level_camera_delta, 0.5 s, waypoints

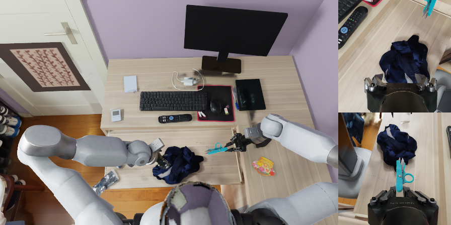R 270 1161 385, -50 86 -3, -18 -6 98, 18. L -32 1180 347, 35 91 21, 54 -1 -84, 82. Camera 1314, -1 89 46, 100 1 0

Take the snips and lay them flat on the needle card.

R643507439499550519485 L315531447485492522501
